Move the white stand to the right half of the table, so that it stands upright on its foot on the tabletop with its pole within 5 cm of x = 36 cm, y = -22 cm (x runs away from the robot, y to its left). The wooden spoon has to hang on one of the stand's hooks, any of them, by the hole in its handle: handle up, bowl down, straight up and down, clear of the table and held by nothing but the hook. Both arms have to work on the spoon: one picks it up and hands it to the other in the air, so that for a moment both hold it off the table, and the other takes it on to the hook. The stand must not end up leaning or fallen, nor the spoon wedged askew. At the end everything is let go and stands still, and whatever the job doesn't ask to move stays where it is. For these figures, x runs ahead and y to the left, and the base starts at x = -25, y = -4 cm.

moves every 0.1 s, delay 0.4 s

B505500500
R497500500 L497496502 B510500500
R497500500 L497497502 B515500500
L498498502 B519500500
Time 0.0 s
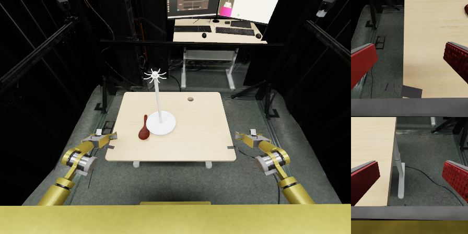C552 R607705376501568573600500499084e612644236 L399704375500568573600500500085e394645235 E500552

L499498502 B520500500
L499497502 B520500500
L499498501 B520500500
B520500500
B520500500
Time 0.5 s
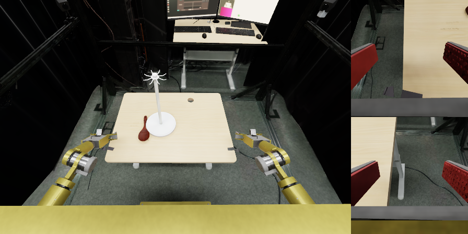C552 R607702378501568573600500499084e613641238 L400701378500568573600500500085e395641237 E500552

B520500500
B520500500
B520500500
B520500500
B520500500
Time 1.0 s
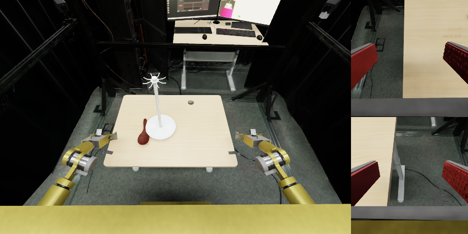C552 R605702380501568573600500499084e609642239 L397701380500568573600500499085e391642239 E500552

B520500500
B520500500
B520500500
B520500500
B520500500
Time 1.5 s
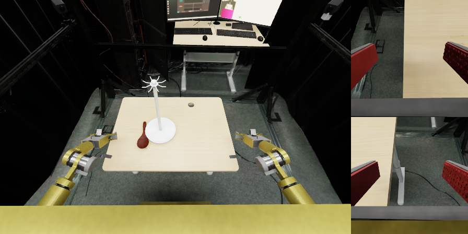C553 R606705375500568573600500499084e612645234 L398705373500568573600500500085e394645232 E500552

B520500500
B520500500
B519500500
B519500500
B519500500
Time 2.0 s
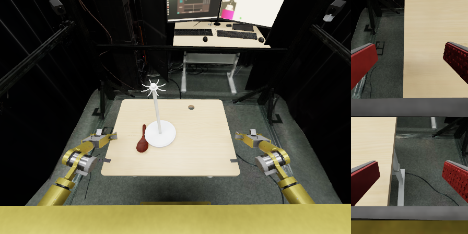C552 R605701378500568573600500500084e611641238 L397701376499568573600500501085e393641235 E500552

B520500500
B520500500
B520500500
B520500500
B520500500
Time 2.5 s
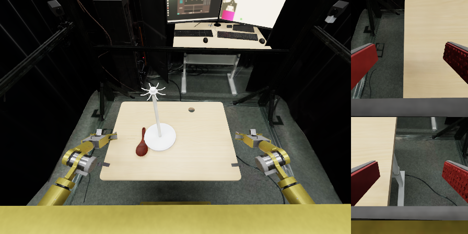C552 R605704378501568573600500499084e611643237 L398703378500568573600500500085e392644237 E500552

B520500500
B520500500
B520500500
B520500500
B520500500
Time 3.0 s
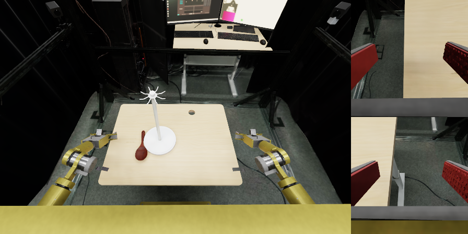C552 R604701378501568573600500499084e609641238 L396700378500568573600500500085e391641237 E500552

B515500500
B510500500
B505500500
hold
hold
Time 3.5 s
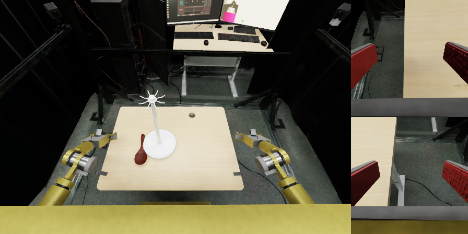C552 R602702385500568573600500499084e608641243 L394701383500568573600500500085e390642241 E500552

hold
R499497504501500500500e500500501
R495486515505499500500e502500504
R488471529511498500500e503500508
R479457540516497501500e505499513
R466445546519494501500e506499517
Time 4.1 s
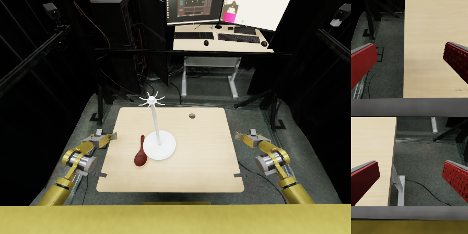C552 R602702374501568573600500499084e608642233 L395702373500568573600500500085e390642232 E500552

R452435546521490502500e507498521
R436428541522486504500e508497523
R421426530522481504500e508496525
R407430514521477504500e509495525
R397440495517473504500e509494526
